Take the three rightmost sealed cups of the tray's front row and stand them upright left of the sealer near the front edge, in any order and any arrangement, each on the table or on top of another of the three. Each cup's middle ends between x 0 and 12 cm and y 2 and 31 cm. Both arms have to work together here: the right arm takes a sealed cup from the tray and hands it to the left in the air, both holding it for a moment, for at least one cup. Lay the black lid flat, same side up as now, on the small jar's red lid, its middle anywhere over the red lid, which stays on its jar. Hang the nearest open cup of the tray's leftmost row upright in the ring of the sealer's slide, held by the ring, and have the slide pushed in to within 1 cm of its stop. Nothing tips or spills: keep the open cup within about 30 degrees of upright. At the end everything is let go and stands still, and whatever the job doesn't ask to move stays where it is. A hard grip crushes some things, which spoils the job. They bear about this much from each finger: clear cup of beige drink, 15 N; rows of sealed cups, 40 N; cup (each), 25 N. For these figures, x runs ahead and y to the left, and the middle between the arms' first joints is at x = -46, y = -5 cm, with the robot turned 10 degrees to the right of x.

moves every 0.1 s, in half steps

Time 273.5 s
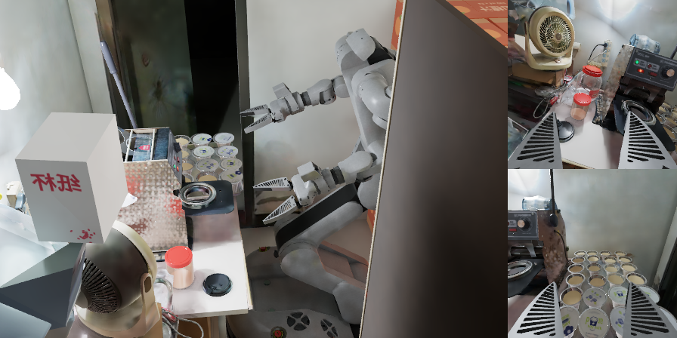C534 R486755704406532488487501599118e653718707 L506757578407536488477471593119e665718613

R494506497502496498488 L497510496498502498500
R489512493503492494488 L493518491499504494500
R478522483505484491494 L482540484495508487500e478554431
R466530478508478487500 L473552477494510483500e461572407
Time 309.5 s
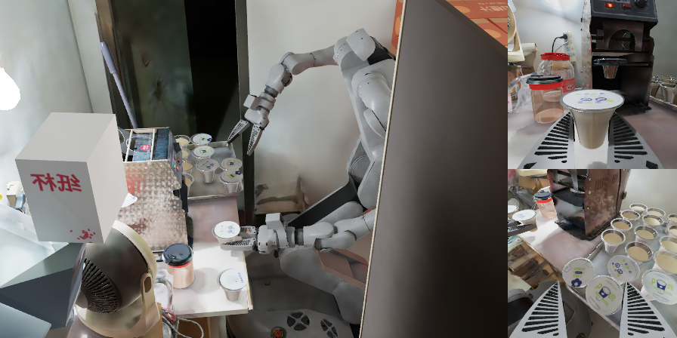C534 R482785701448570452431498572105e602721772 L476807588401512508508498600063e628750577

R501566571500510496500 L510522388e489496474
R482570534500508498500 L509518406
R475552507 L505516438
R470528500 L503518458
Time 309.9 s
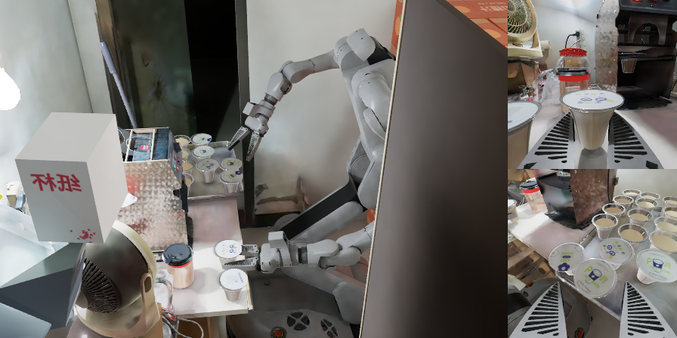C534 R480797706448571453434501575105e604722771 L478812572401512506506499600063e626750572

R480512500 L501518478
R487502505 L498518484
R495500505 L497510492
R497502506 L497500496
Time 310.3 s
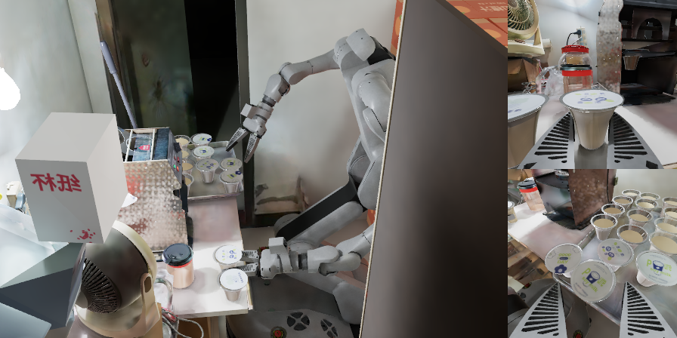C534 R478798706447571453434500575105e602723771 L478815569401512506506500600063e623751571

R498502504
R498502504
hold
hold
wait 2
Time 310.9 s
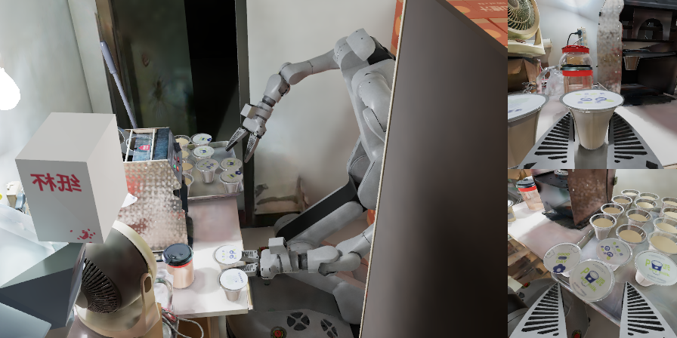C534 R478798707447571454434499575105e602723772 L478814569401511506506499600063e623751571

R498502500502492500500 L500500500502500500520
R496502500502486500500 L500500500502500500520
R491508495500478500500 L510500499500500500512
R485514490500474500500 L522500499
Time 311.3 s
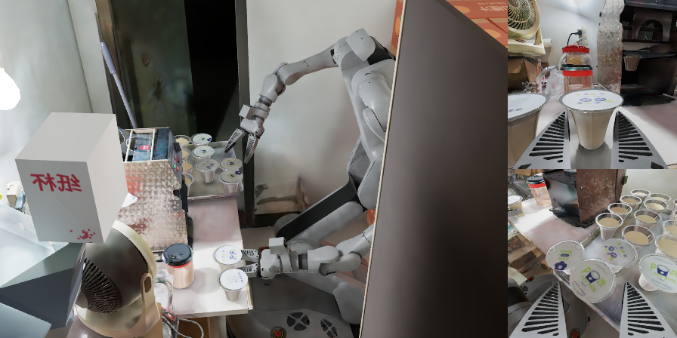C534 R478799706451571450428499569105e599721773 L478814569401511506506498600081e623751572

R478518485500484500500 L549496496
R474522479 L569492494
R476518479 L589492497
R478510483 L597492496
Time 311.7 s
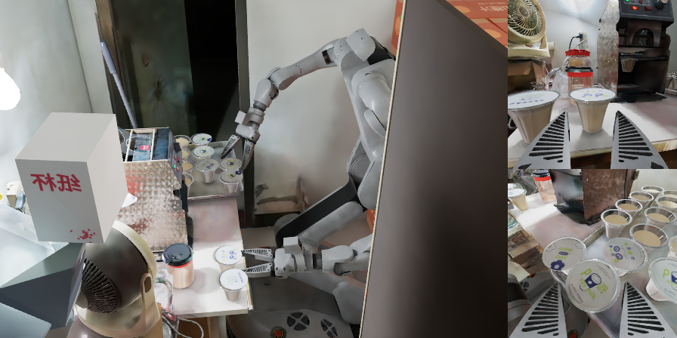C534 R474805702455572447423499564105e591721774 L492812568401511506506498600081e632746572

R485502490 L593494495
R493496495 L587496496
R498496496498500500484 L563496498
R500498496498500500484 L542498499
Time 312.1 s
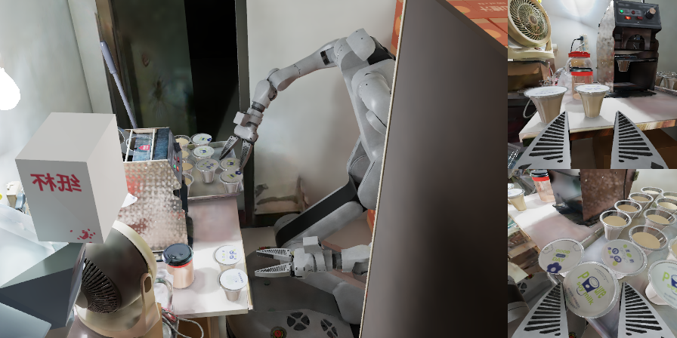C534 R473805702454571447423498564095e589722774 L506812568401511506506498600081e640742572

R500498496498500500492e503510494 L520498498
Re503510494 L508498499
hold
hold
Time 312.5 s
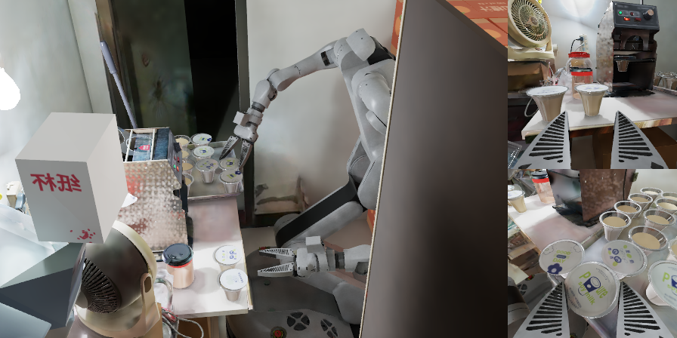C534 R472805701454571446423499564092e589723774 L507812568401511506506498600081e641741573

hold
hold
hold
hold
R500488500
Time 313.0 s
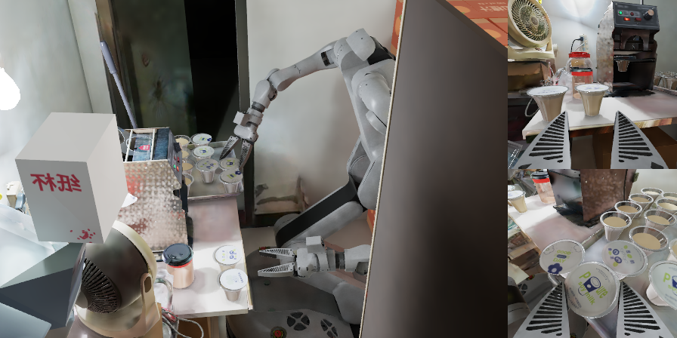C534 R473805701455571446423499564092e589723774 L508811568401511506506498600081e641741573

R500474500
R500448502
R506432499
R509414493
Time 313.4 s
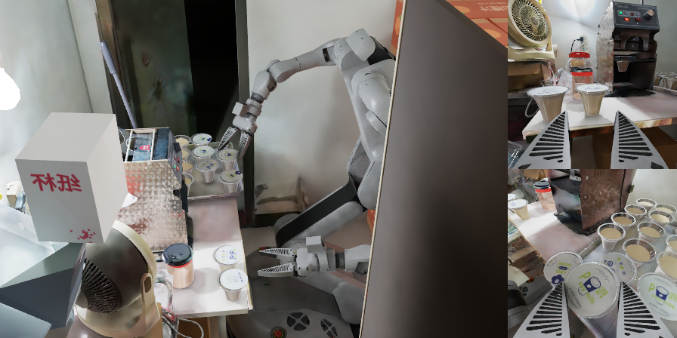C534 R471792702454571447423497564092e589721775 L508811568401511506506498600081e641741573

R511402489
R511424461500498496500
R510450433500494498500
R502472400500492500500
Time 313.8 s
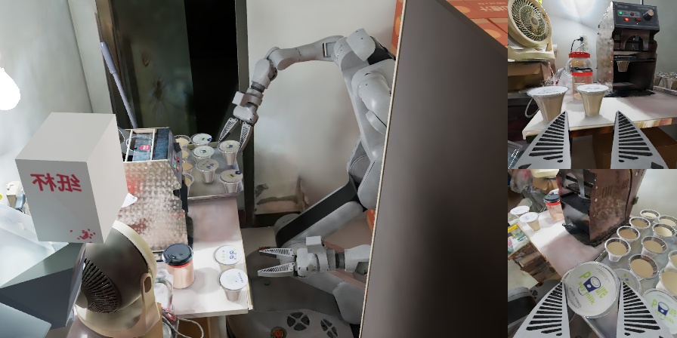C534 R474780691457572445422500562092e583719776 L508811568401511506506498600081e641741573

R499488377500492502500e418510492
R491490392502492504500e419516486
R477476411501492508500
R476480429501496508500
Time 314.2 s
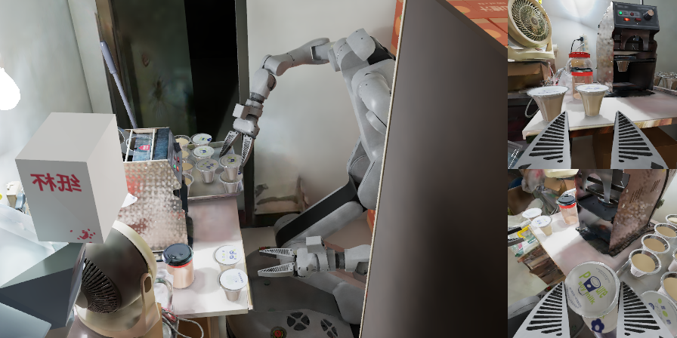C534 R476782670461572443418501558092e569722773 L508811568401511506506498600081e641741573

R477482439501496506500e447538469
R482488429500496504500e445558453
R480490413497496506500
R480498385497496506500
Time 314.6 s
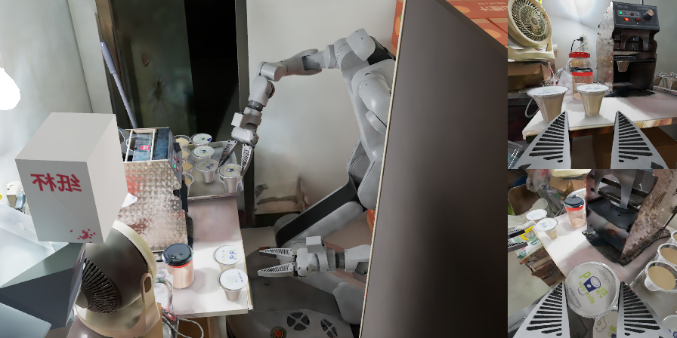C534 R476784658462573442416500555092e560730766 L508811568401511506506498600081e641741573

R481510361497494506500
R477512344497492506500
R477518340498494504500e428548380
R481524339496494503500e438532384
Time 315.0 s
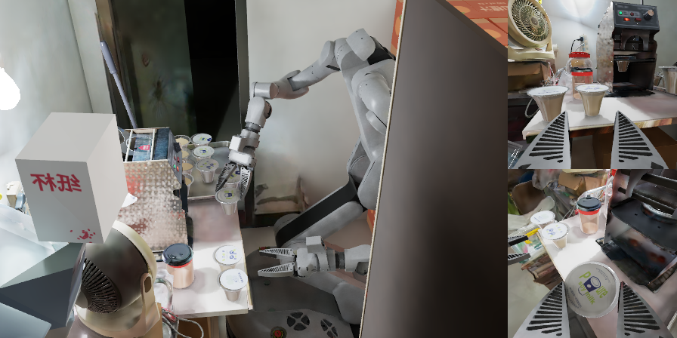C534 R476792630465573441414499551092e547744744 L508811568401511506506498600081e641741573

R481524341496494503500
R483522361498496504500
R489516378498496502500
R488514416e475496445
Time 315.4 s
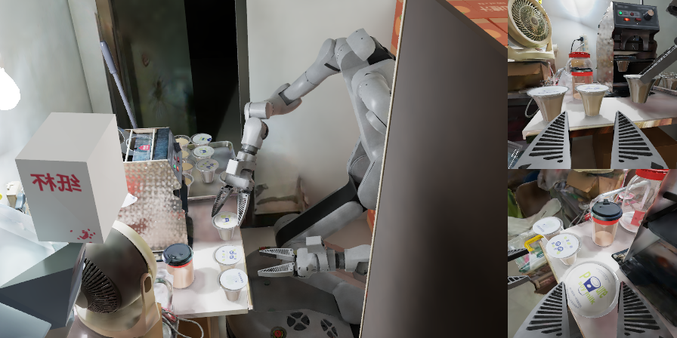C534 R475799603467572439412499547092e539748723 L508811568401511506506498600081e641741573

R491512442e480492469
R488516468
R495522477
R495526489
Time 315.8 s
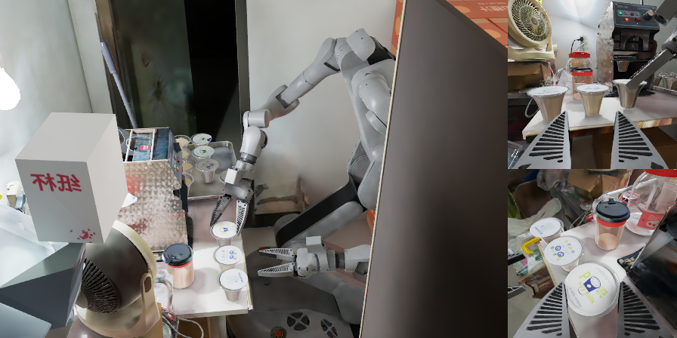C534 R474803594467572439412499547092e537747718 L508811568401511506506498600081e641741573

R497524494
R496514498
R498506500
R500502500
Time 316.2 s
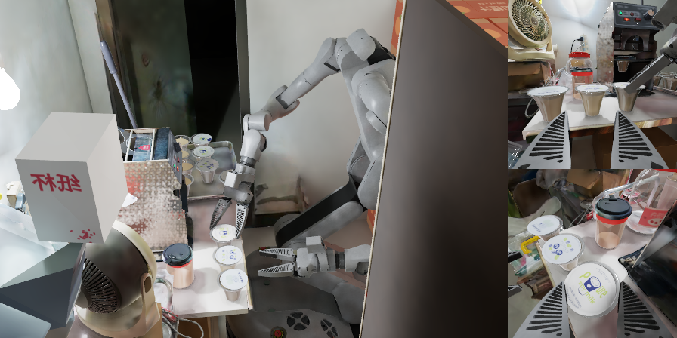C534 R473806594467572439412499547092e537747718 L508811568401511506506498600081e641741573

hold
hold
R500502500498498500515
R500502500500498500515
R498502502500500500510
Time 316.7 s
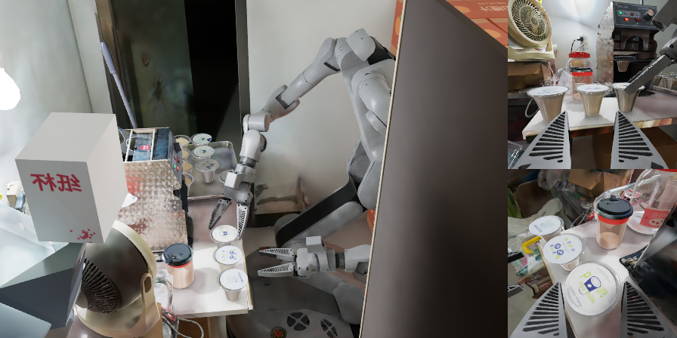C534 R474806593467571438411499546104e537747719 L508811568401511506506498600081e641741573

hold
hold
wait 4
R505492509
R508482515
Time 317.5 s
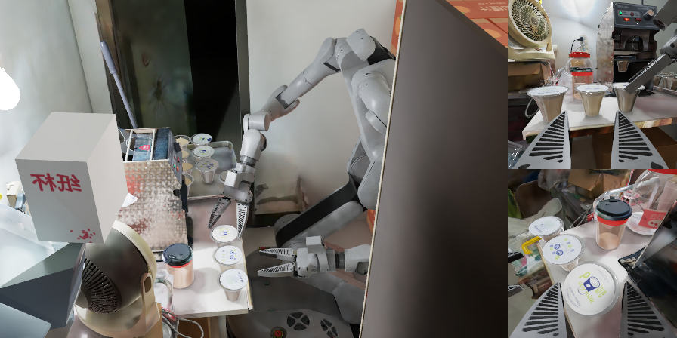C534 R473805594467571438411499546105e537747719 L508811568401511506506498600081e641741573

R516464532
R526452548
R529446556
R531448556
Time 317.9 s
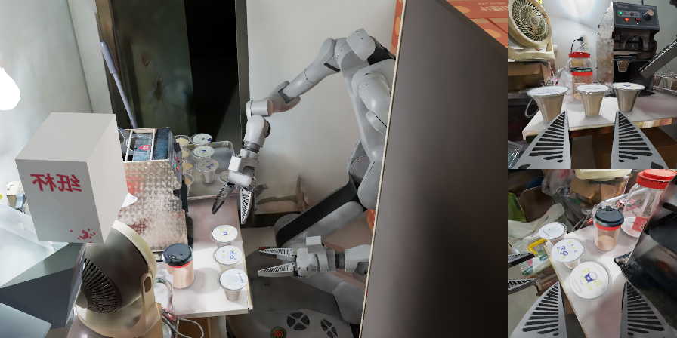C534 R477793603467570437411499546105e538746726 L508811568401511506506498600081e641741573

R525464541e493484539
R521480529e486480535
R500486516
R497492506
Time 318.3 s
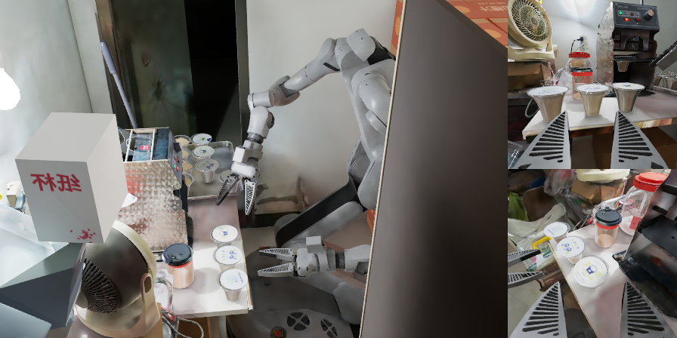C534 R480790608467571438411499546105e537744731 L508811568401511506506498600081e641741573

R500496498
R502496498
R502496498
R502496498
hold
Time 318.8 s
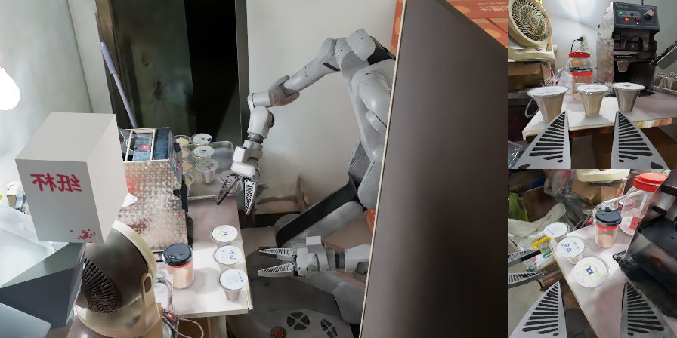C534 R480790608467571438411499546105e537744732 L508811568401511506506498600081e641741573

hold
hold
hold
hold
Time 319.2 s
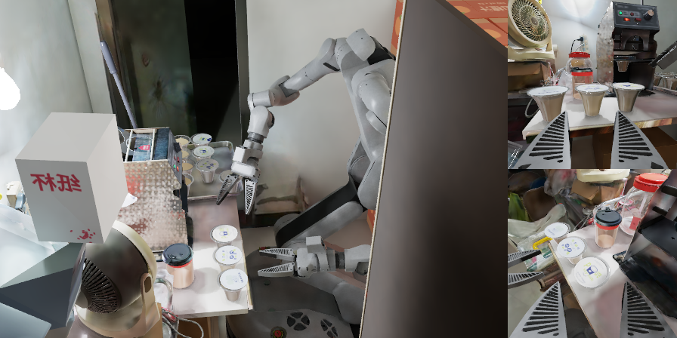C534 R480790608467571438411499546105e537744732 L508811568401511506506498600081e641741573

hold
hold
hold
hold
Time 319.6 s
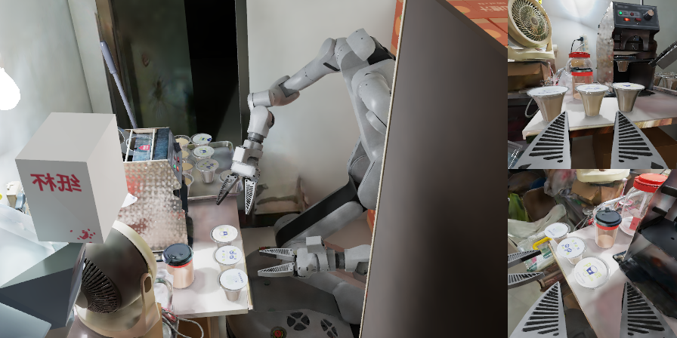C534 R480790608467571438411499546105e537744731 L508811568401511506506498600081e641741573

hold
hold
hold
hold
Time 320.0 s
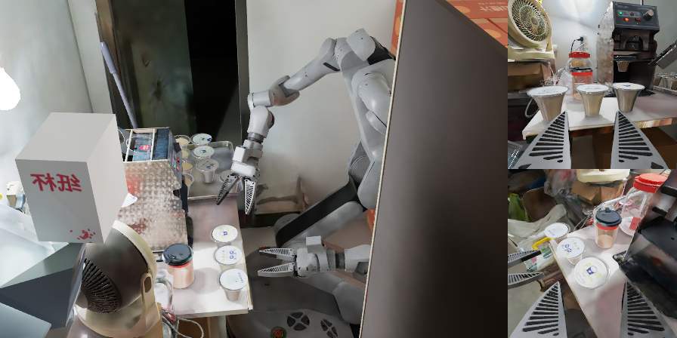C534 R480789608467571438411499546105e537744731 L508811568401511506506498600081e641741573

done
